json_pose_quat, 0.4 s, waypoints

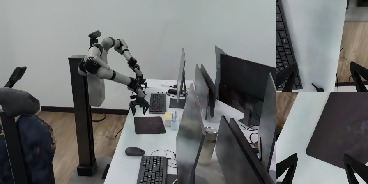R 338 -233 108, -7 2 -100, 83 56 -5, 77. L 297 189 129, -2 1 -100, -100 -2 2, 89. Camera 496 -1749 822, -10 93 -34, 99 11 0
{"right": {"position": [0.338, -0.233, 0.108], "rotation": [0.037, -0.470, -0.882, 0.011], "gripper": 0.077}, "left": {"position": [0.297, 0.189, 0.129], "rotation": [0.004, 0.714, -0.700, -0.013], "gripper": 0.089}}

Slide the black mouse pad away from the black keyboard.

{"right": {"position": [0.379, -0.268, 0.093], "rotation": [0.047, -0.234, -0.971, 0.006], "gripper": 0.065}, "left": {"position": [0.295, 0.188, 0.129]}}
